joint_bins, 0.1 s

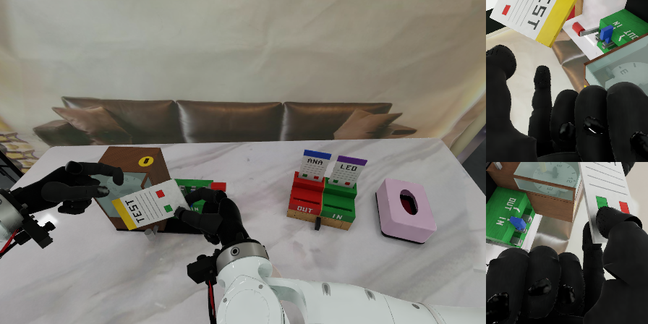R joints -48 -64 0 -105 44 8 -69, 426 104 258, 28 91 32, -89 12 43, 1, tips 7 -153 175, 10 -156 167, -8 -135 90, 7 -131 85, 13 -128 73. L joints 94 -59 -102 -97 -6 -1 -40, 452 234 276, -10 -99 7, 90 -12 -42, 28, tips -26 139 182, -23 174 173, -19 137 89, -7 134 78, 6 123 69. Camera 169 -13 617, 71 0 -70, -1 -100 -1

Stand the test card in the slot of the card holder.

128 128 128 128 128 128 128 0 128 128 128 128 128 128 128 128 128 128 128 128 128 128 128 130 127 128 127 129 127 129 71 128 128 128 128 128 128 128 128 128 128 128 128 128 128 128
